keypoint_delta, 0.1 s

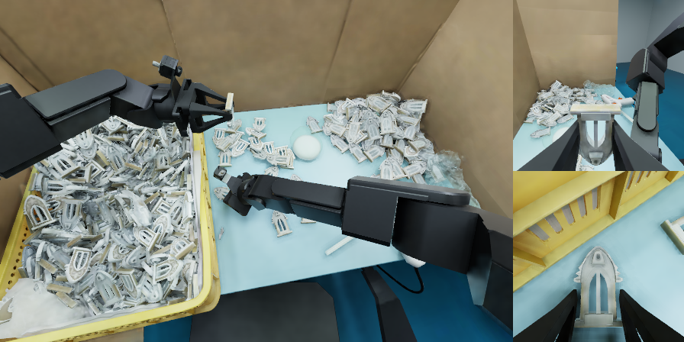R -82 621 278, -57 77 28, 43 -1 90, 42. L -61 333 336, 100 1 -6, -6 0 -100, 31. Base. Camera 635, 0 86 50, 100 1 0

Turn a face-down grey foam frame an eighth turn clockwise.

R498493498512504519496503482 L500500500501500511499500489 B500500500
